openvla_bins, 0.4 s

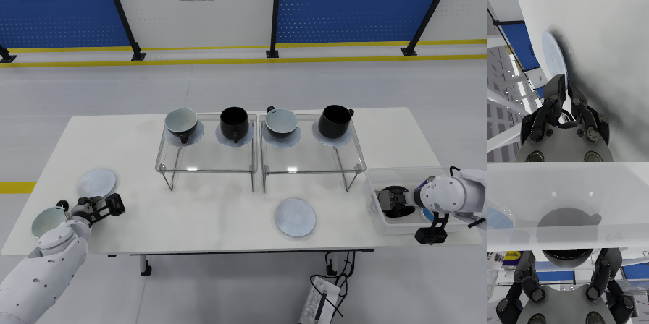R 482 121 777, 2 22 98, -100 2 1, 112. L -507 130 850, -21 -37 90, 15 90 41, 4. Camera 780, -2 -57 -82

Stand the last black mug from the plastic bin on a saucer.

128 135 138 128 128 128 230 128 118 113 127 128 128 0
